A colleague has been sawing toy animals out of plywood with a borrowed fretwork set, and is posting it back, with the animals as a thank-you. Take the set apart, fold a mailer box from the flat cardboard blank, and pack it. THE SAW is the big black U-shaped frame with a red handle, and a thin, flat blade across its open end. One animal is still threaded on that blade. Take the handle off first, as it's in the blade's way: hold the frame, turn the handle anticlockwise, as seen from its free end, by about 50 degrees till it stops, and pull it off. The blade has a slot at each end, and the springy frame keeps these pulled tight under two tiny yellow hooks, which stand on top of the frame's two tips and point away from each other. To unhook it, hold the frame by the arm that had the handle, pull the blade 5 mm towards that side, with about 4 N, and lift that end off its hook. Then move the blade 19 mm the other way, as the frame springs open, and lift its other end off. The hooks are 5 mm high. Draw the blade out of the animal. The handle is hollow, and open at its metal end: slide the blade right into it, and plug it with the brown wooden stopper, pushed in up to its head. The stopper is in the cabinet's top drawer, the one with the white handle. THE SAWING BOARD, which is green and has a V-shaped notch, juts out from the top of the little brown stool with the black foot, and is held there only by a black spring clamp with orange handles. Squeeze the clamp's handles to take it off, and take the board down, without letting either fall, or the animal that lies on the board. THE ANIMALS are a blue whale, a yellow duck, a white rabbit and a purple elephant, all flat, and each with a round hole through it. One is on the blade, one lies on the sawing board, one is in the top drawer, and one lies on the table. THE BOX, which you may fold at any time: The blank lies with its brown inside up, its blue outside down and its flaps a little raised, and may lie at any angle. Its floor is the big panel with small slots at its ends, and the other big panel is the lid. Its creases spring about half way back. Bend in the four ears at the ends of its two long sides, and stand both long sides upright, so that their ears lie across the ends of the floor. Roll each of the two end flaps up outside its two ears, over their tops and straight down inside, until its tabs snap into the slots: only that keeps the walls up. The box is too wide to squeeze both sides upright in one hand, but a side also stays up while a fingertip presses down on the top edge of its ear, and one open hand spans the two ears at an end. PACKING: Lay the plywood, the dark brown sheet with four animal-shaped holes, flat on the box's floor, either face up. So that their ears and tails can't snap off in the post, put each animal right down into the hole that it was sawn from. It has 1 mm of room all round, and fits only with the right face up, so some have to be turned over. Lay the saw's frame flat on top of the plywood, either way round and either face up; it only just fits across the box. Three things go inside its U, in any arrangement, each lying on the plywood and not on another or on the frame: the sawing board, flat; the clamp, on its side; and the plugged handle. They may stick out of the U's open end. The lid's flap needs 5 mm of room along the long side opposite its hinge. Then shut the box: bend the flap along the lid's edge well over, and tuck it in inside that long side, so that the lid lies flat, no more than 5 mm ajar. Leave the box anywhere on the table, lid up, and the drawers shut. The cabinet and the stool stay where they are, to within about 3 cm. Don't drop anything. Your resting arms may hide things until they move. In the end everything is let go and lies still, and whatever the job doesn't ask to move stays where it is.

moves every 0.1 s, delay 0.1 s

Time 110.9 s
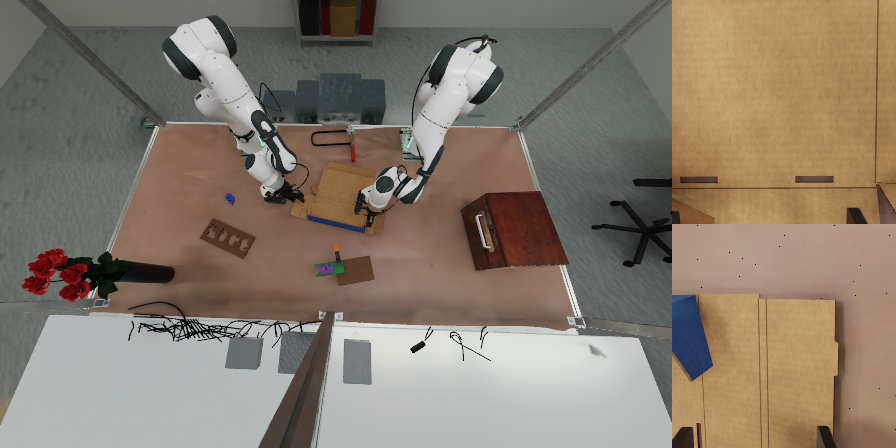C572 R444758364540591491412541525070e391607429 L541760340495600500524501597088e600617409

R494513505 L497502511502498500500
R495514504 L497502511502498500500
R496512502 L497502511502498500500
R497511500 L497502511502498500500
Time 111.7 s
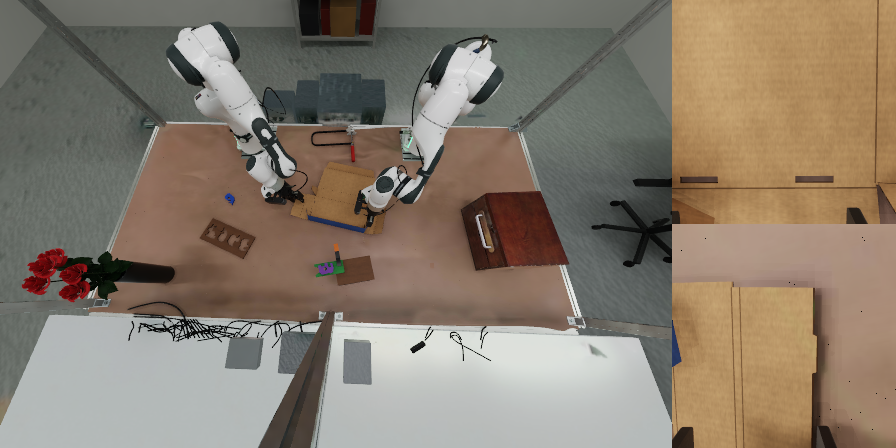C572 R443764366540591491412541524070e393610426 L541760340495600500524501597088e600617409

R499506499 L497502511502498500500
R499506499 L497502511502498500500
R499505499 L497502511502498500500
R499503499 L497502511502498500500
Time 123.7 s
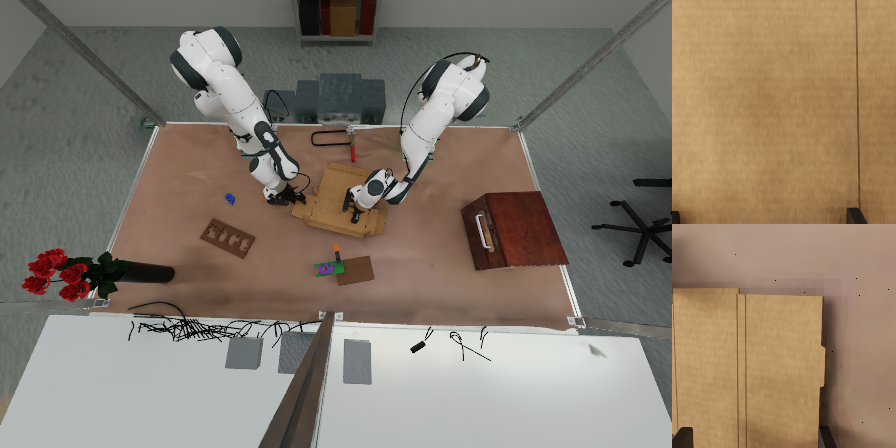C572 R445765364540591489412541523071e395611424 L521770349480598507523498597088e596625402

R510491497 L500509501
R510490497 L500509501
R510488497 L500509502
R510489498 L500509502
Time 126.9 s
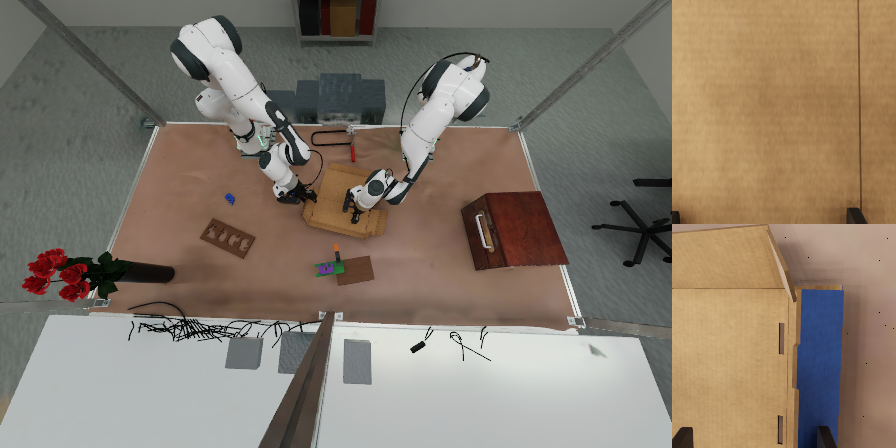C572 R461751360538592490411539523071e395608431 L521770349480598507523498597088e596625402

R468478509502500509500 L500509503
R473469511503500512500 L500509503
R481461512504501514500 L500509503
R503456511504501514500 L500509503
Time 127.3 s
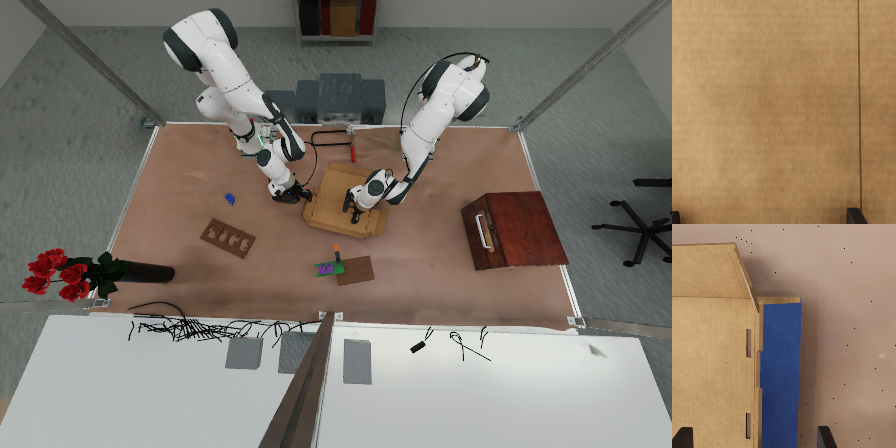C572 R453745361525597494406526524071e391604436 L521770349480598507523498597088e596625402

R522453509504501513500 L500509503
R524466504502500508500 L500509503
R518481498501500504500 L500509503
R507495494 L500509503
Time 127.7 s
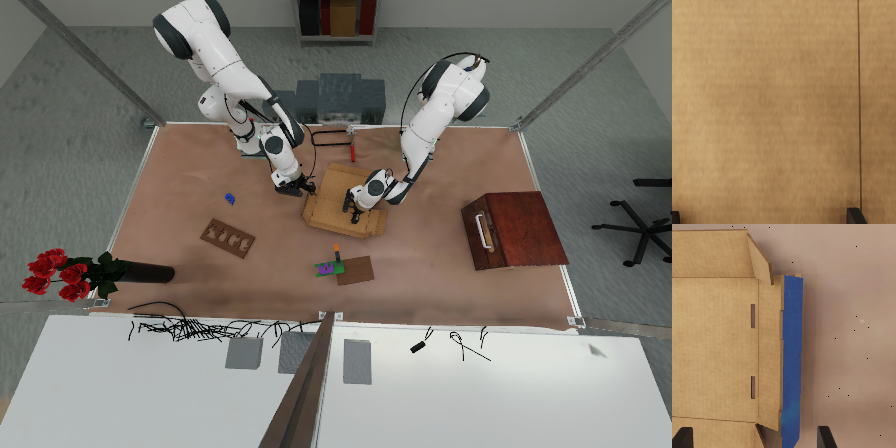C572 R459733365515599497404515525071e387601442 L521770349480598507523498597088e596625402

R498503493 L500509503
R498504492 L500509503
R499503493 L500509503
R501503494 L500509503
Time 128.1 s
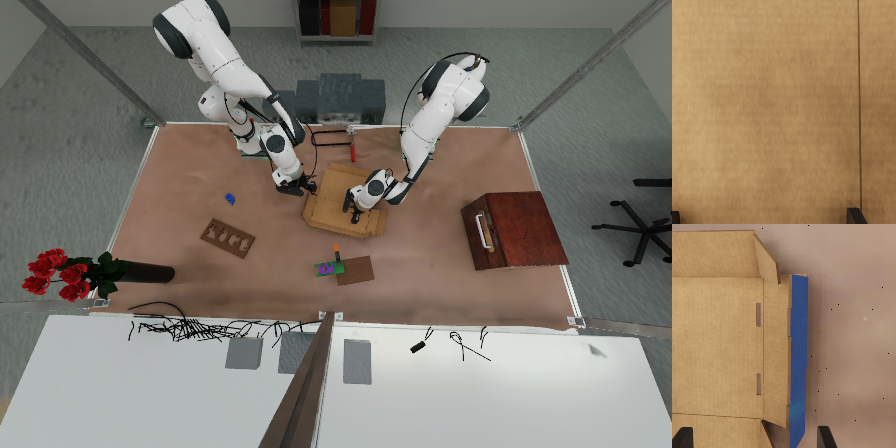C572 R459733364514599497404515526071e387601442 L521770349480598507523498597088e596625402

R502503495 L500509503
R503503496 L500509503
R503503497 L500509503
R502502498 L500509503
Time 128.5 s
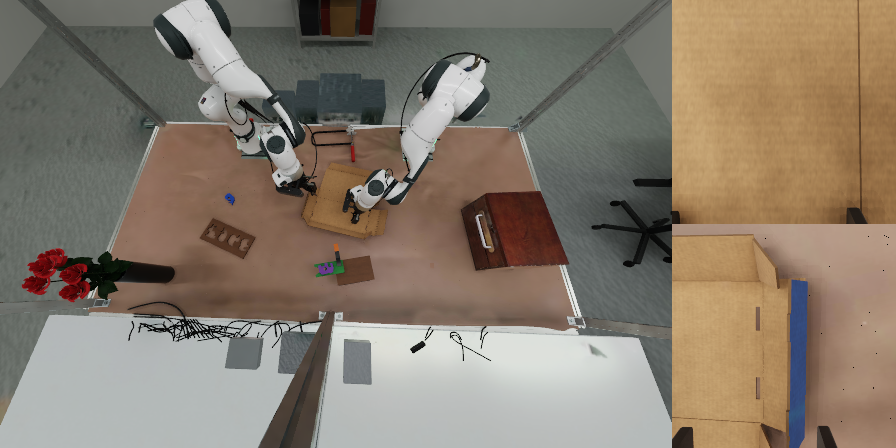C572 R459733363514599497404514526071e388601441 L521770349480598507523498597088e596625402

L500509503
L500509503
L500509503
R500498501 L500509503
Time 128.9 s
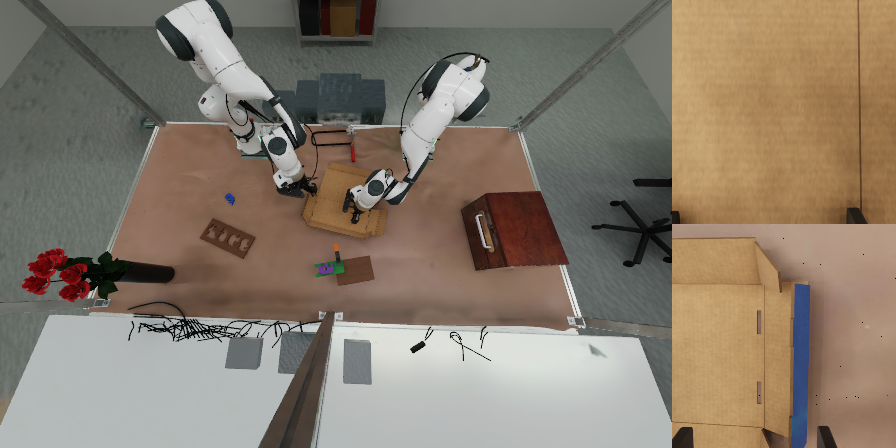C572 R459734362513599497404514526071e389602441 L521770349480598507523498597088e596625402

R499499501 L500509503
R499499501 L500509503
R499499501 L500509503
R499499501 L500509503
R499499501 L500509503
R499499501 L500509503
R499499501 L500509503
R499499501 L500509503
R499499502 L500509503
R500499502 L500509503
R510503499502508499519 L500504503
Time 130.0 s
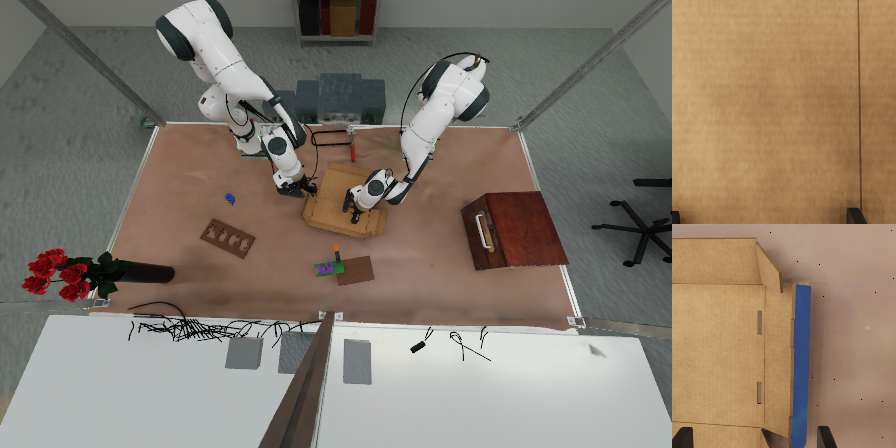C572 R459734362513599497404514525071e389602441 L521770349480598507523498597088e596625402

R520507496503516497519 L500498503
R530511493505524496518 L500490503
R538515490506528496505 L500482503
R542520487506529497500 L500467503
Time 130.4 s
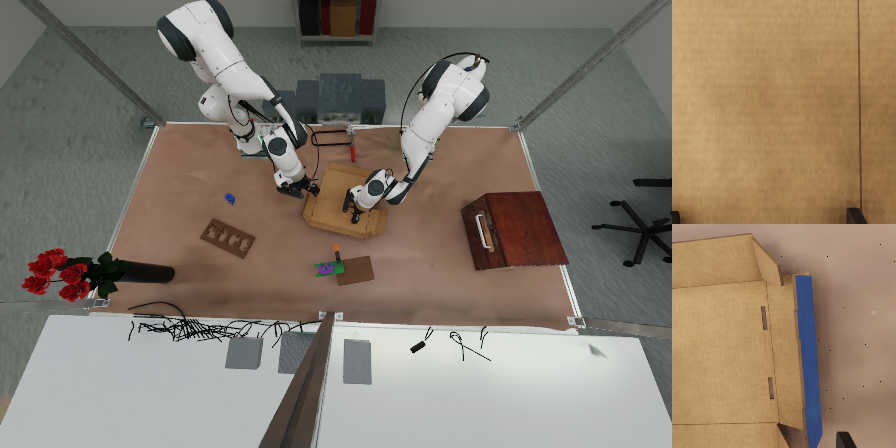C572 R463734362517599498410516541089e391603440 L521770349480598507523498597088e596624403

R544523485506529497500 L500453502
R545524485506529497500 L506443496
R544524485506530497500 L511439491500500498500
R541522486505528497500 L520447482500499497500
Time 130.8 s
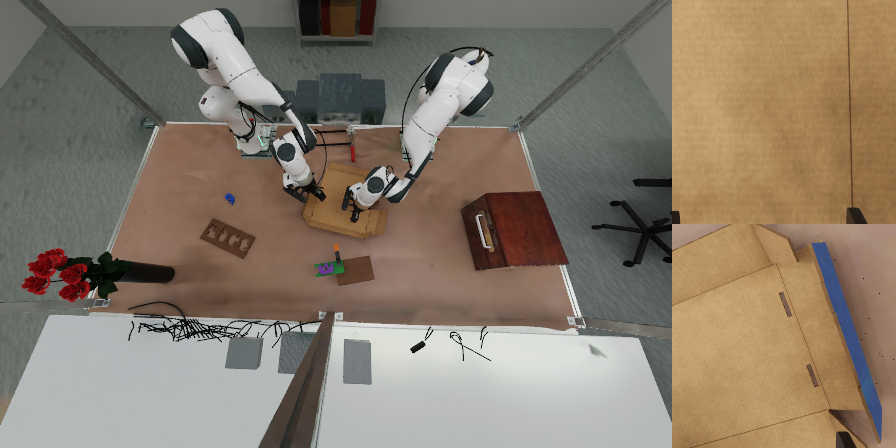C572 R474738359519598499425515565089e399607437 L520759348481598507524498597088e598620405

R539520486505526497500 L525456476499500497500
R534517488504522497500 L525467474499500497500
R532516488504521497500 L527473470499501496500
R531516488504521497500 L528476467499502495500
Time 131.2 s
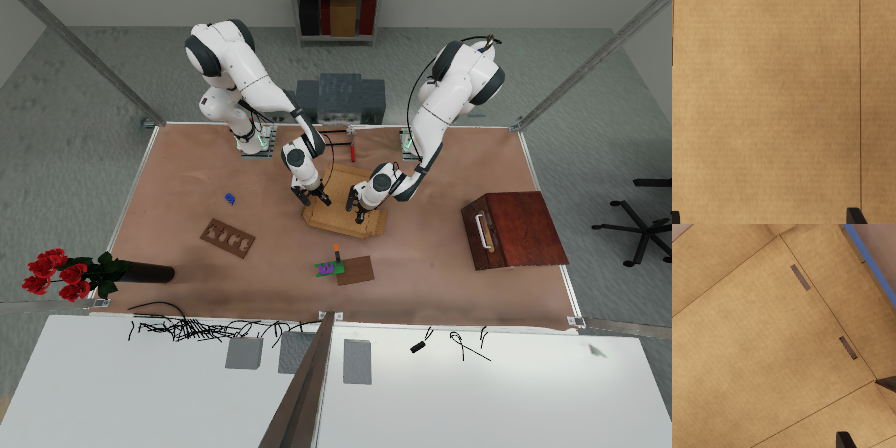C572 R481741357521598499440514579089e405611435 L526750341483598506523498597088e602616409

R530516489504521497500 L528476465498502495500
R531517489504521497500 L529474463498502495500
R532518489504522497500 L529474462498502495500
R531518489503521497500 L529474463498503494500
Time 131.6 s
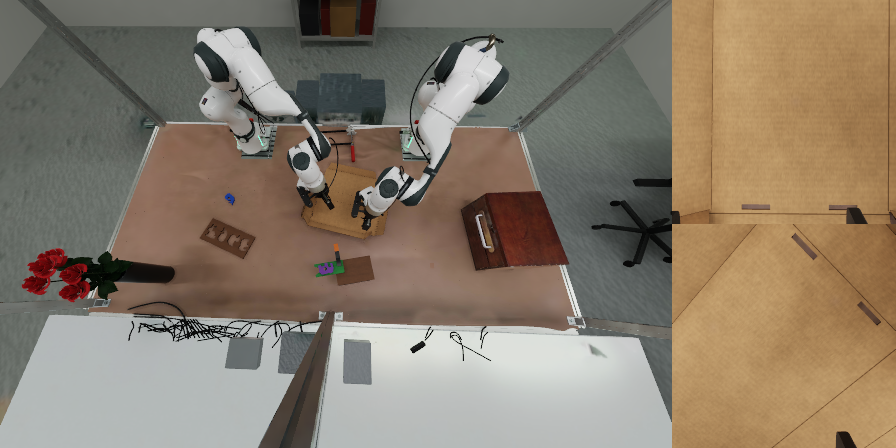C572 R488743355523597498456512589089e409615433 L534745331487599505523499597088e604616408

R531518488503521497500 L529474462498503494500
R531518487503522497500 L529474462498503494500
R530517486503522497500 L527476462498502495500
R533519485503524496500 L519483472498502496500
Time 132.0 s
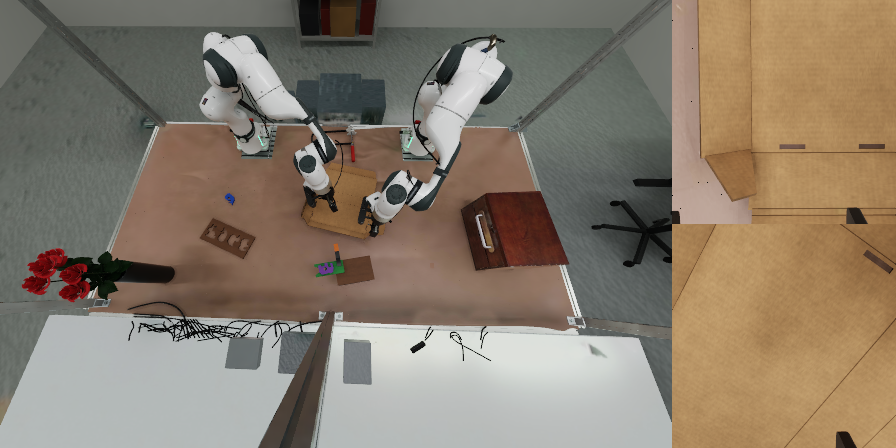C572 R496746353526597498475508597089e415620432 L543737320493600502524499597088e606616407

R537520484503527496500 L511490482499502498500
R529518486502521497500 L504496491
R529519485502520497500 L501498496
R527518485502520497500 L501498496
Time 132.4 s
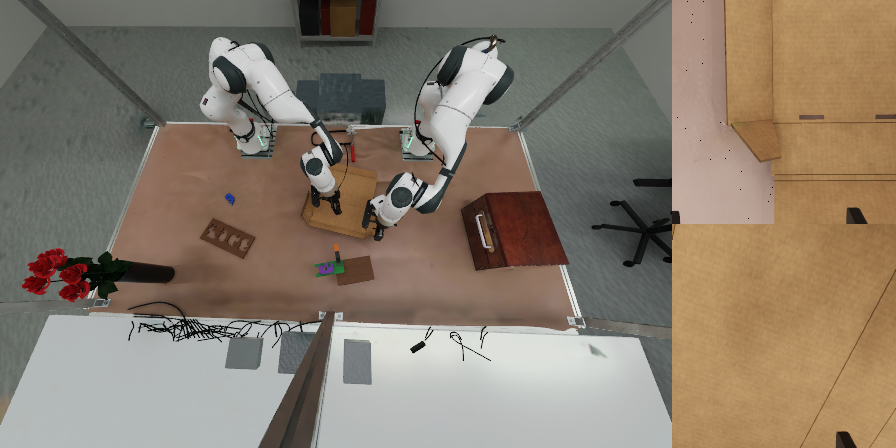C572 R503749352527596497493505600089e419625432 L546735316494600501525500597088e607616407

R526517485502520497500 L500497496
R521514487501515498500 L500496496
R520514489501513498500 L500497497
R518513490501513498500 L500498499
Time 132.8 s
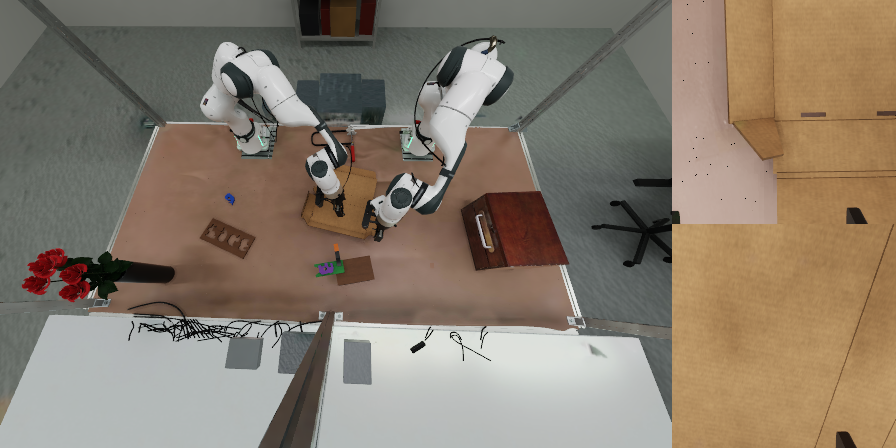C572 R509751350529596495509502600089e423629431 L546735315495600502526500597088e606616406

R516513490501513498500
R515512491501512498500
R515513491501511498500
R515513491501511499500
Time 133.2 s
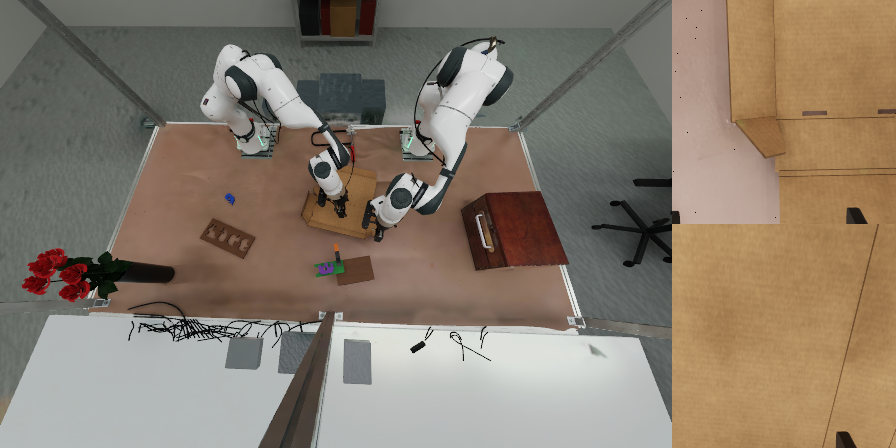C572 R511752349529595494516501599089e424632431 L546735315495600502526500597088e606617406

R514513491501511499500
R512512492500509499500
R509511494500506499500
R507510495500505499500
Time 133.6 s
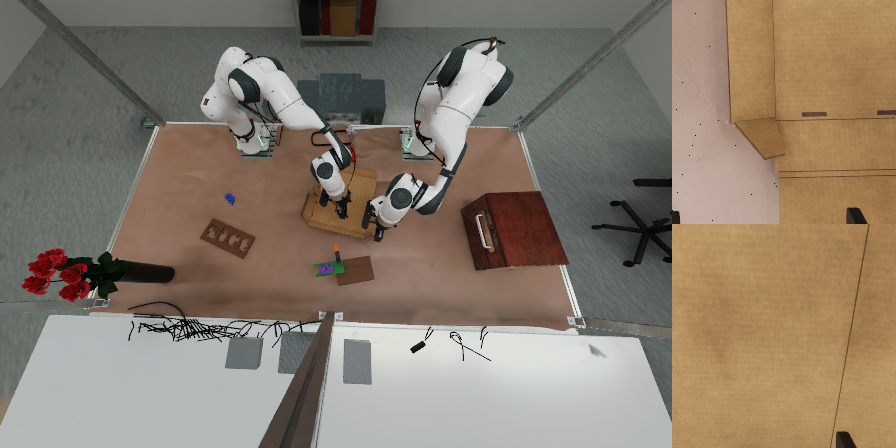C572 R514753348530595493522500597089e426634431 L546735315495600502526500597088e606617406

R505508495500505499500
R505508495500504499500
R505508495500504499500
R504508496500503500500
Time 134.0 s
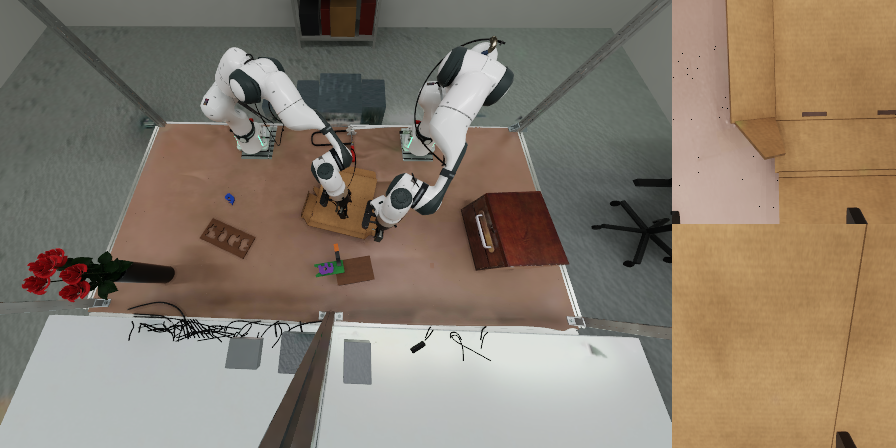C572 R514754347530595493524499597089e426635431 L546735315495600502526500597088e607617406

R503507496
R502504497
R502501498
hold
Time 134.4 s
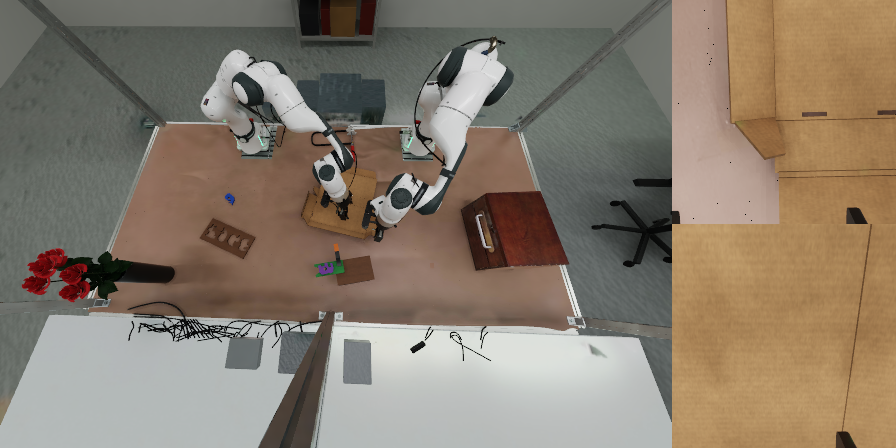C572 R515756346530595492526500597089e428637430 L546735315495600502526500597088e607617406

R499497500
R499497501
R498498501
R498498502
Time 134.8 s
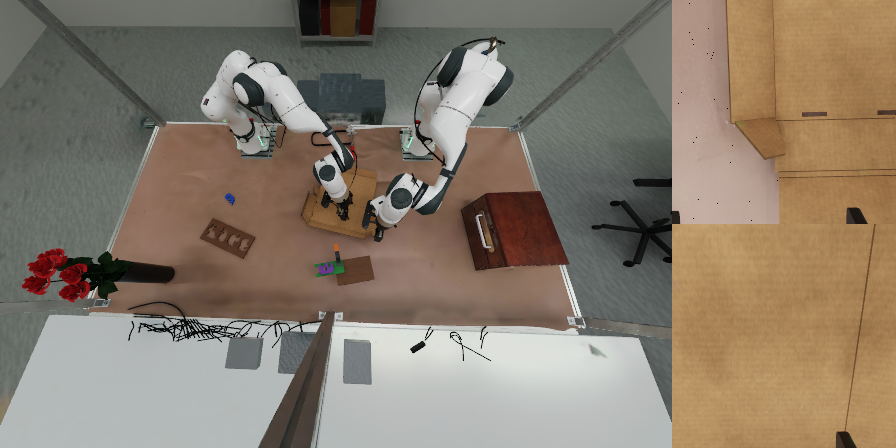C572 R515756346530595492526500596089e428638430 L546735315495600502526500597088e607617406

R498498502
R498498502
R498498502
R498498502
R498499502
R498499502
R498499502
R498499502
R498499502
R499499502
R499499502
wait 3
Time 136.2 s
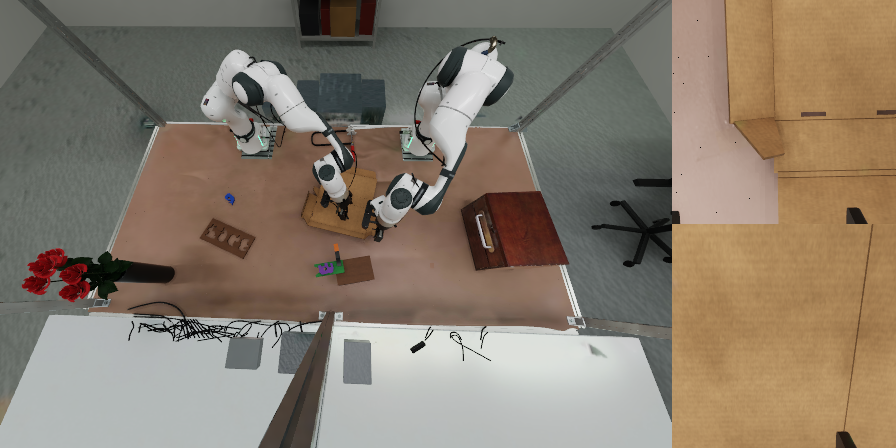C572 R515755346530595492527500596089e428637431 L546735315495600502526500597088e607617406

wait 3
R504509499 L494514502
R508518499 L489527504
R511526499 L483539506
R512533496 L480549505
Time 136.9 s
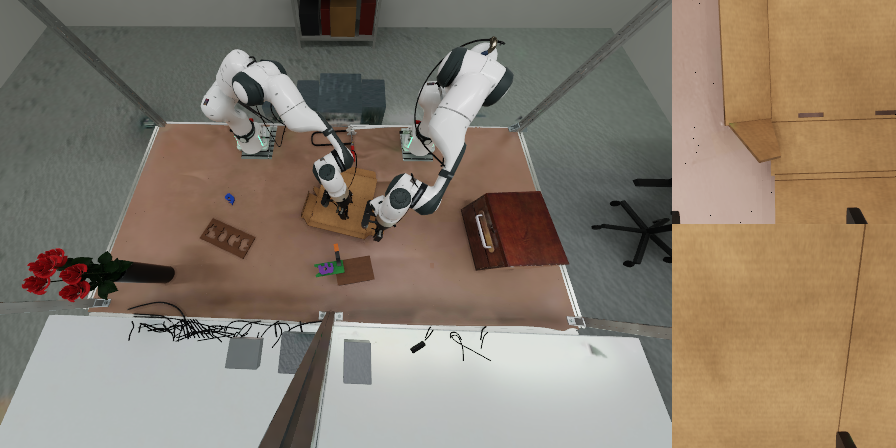C572 R516756348530595493526499597089e428637431 L546738316495600502527499596088e606617405

R512538493 L479554504
R512531490 L484541500
R511526488 L490535497
R510522488 L495530494499497499500
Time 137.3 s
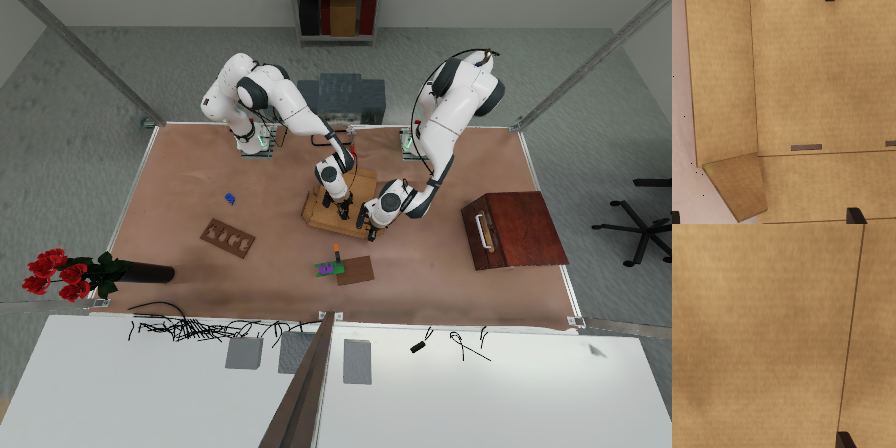C572 R516764349529596493526500597089e430641430 L541752320494600503528499596088e603623401

R510518488 L497519492499497499500
R509515489 L497513491498497499500
R509514490 L496507491498497499500
R509514491 L496504491498497499500
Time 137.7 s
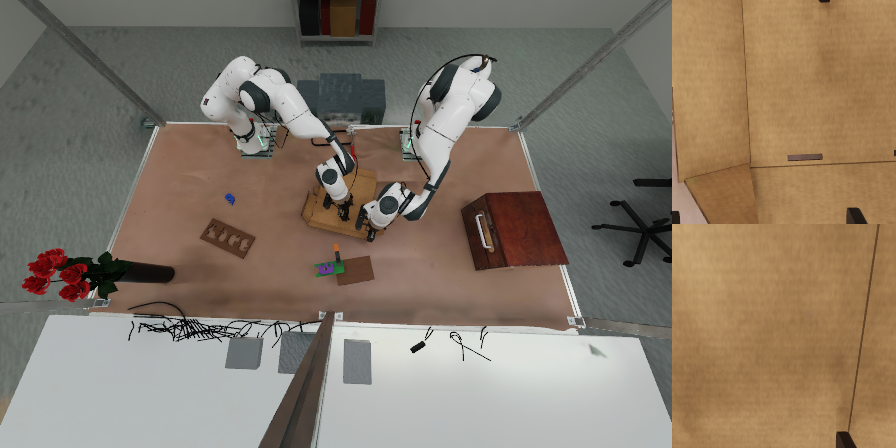C572 R517766348529595493526500596089e431644429 L541756320494600503528499596088e603625399

R509515491 L496503491499497499500
R508515491 L496503492499497499500
R508515490 L496503492
R508515490 L496504494
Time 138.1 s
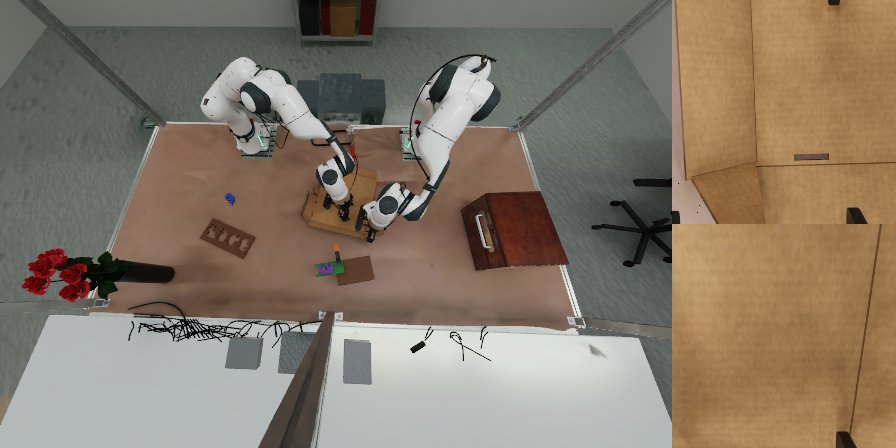C572 R517768349529595493527499596089e431644429 L541756319495600502526500597088e602625399

R508516490 L498504497
R508517491 L500503499
R508518491 L501501500
R508519491 L502499500
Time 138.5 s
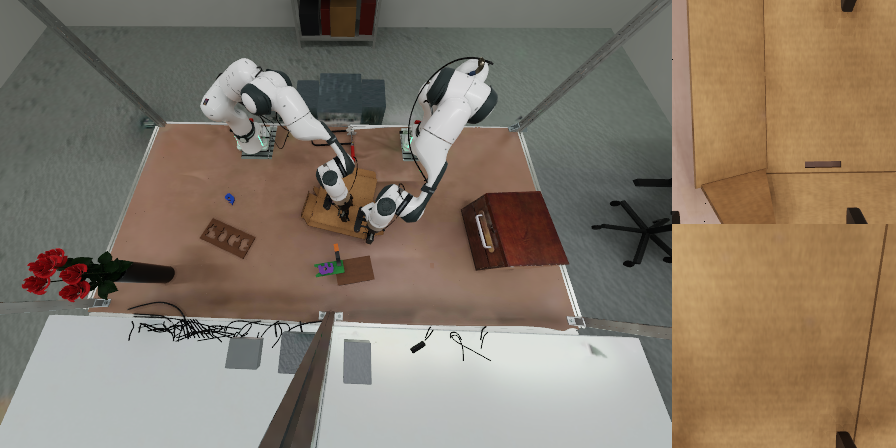C572 R517770349529596493527499596089e431646429 L540758318495600502525500597088e601627398

R508519490 L502497501
R508519490 L501497502
R508519491 L503499507
R507518491 L504500513
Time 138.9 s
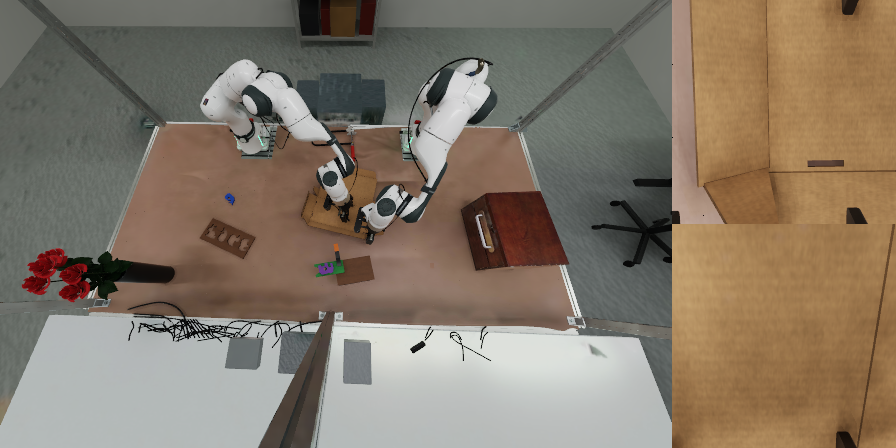C572 R517770348529595492527500596089e431646428 L540758317495600502525500597088e601627398

R506518492 L505501517
R506518492 L506501522
R506518492 L507498525
R506518492 L506494527
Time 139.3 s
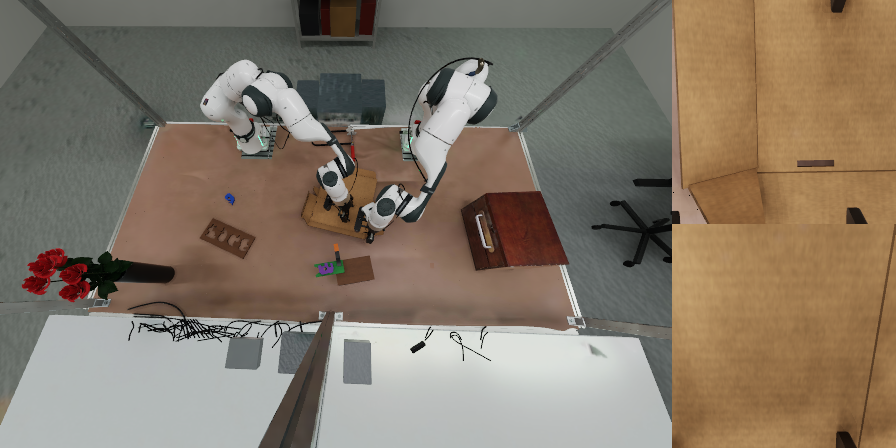C572 R517770348529595492527500596089e431647428 L541759319496600503525498597088e601627398

R505518493 L507490528
R504518494 L507489528
R503518495 L508490529
R503518495 L508492531
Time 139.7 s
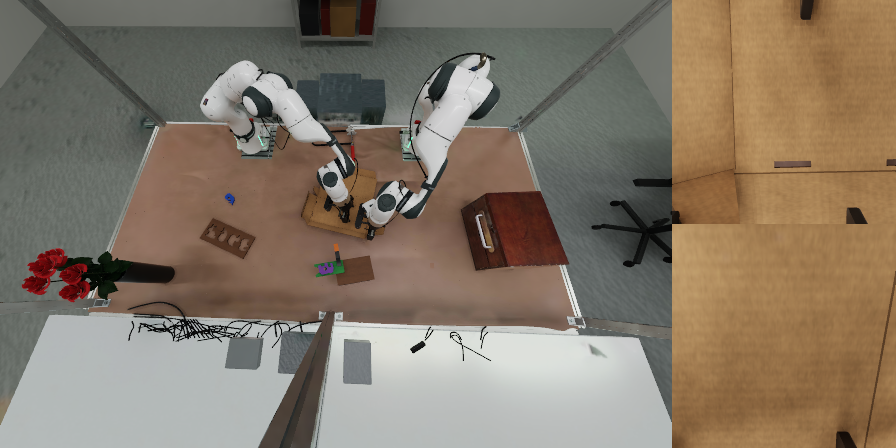C572 R518770347530595492527500596089e431647428 L542758324496600502525499597088e602624401

R503518495 L509495533
R503518495 L509497534
R503518495 L509500534
R503518495 L509502532
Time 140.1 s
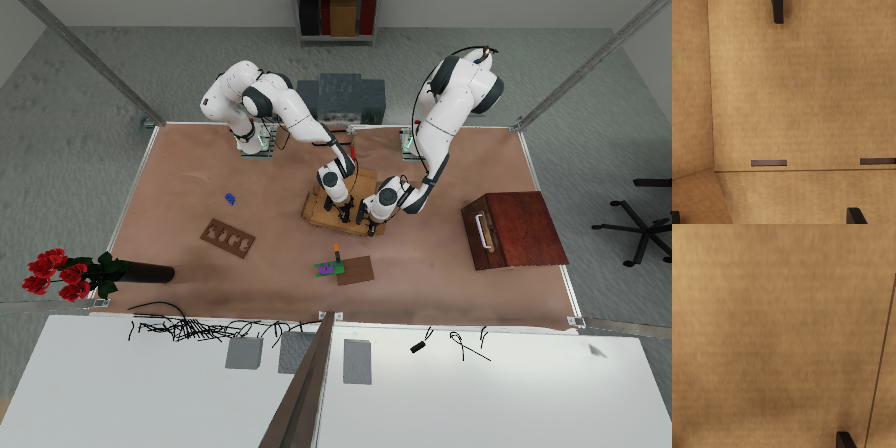C572 R518770347530595492527500596089e431647428 L543757328495600501525500597088e603620403

R503518496 L509503530
R503518496 L508503526
R503518496 L507505524
R503518496 L507506523
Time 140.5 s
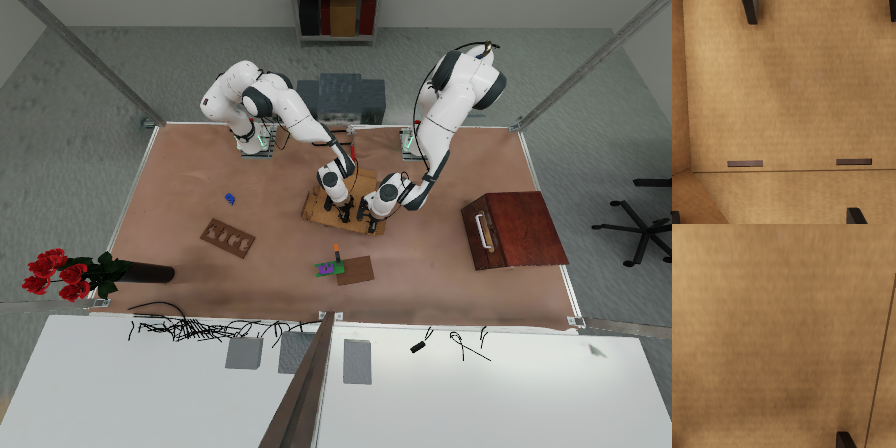C572 R518770347530595492527500596089e431647428 L543757331495600501525500597088e603619405

R503518496 L507507523
R503518496 L507508523
R503518496 L507507522
R503518496 L506506520
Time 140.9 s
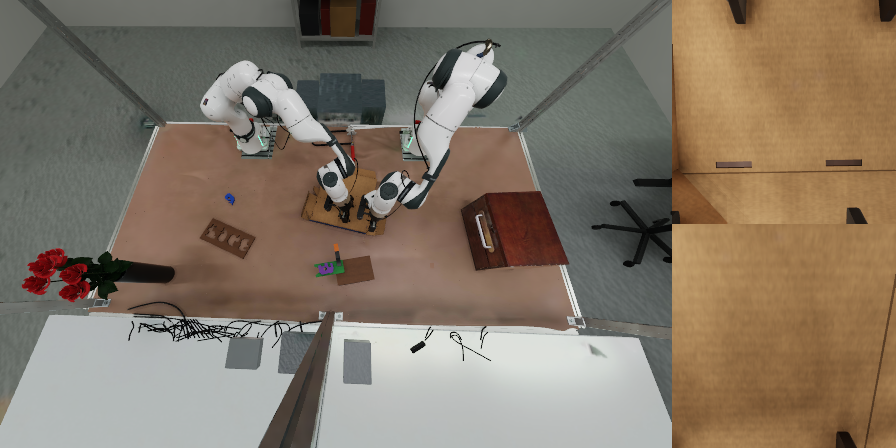C572 R518770347530595492527500596089e431647428 L544758333495600501526500597088e603618406

R503518496 L506506518
R503518496 L505505516
R503518496 L505505515
R503518496 L505504515
